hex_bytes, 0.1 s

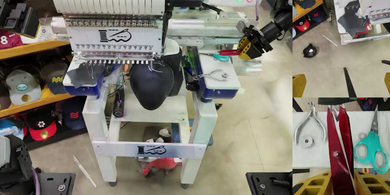R 339 458 659, -67 75 -2, -2 1 100, 22. L -303 251 445, 10 89 45, 99 -3 -16, 94. Camera 510, 0 72 69, 100 0 0

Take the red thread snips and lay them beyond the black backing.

8AA6EE8558137FF7E6DFF79B88588A7538638D5000
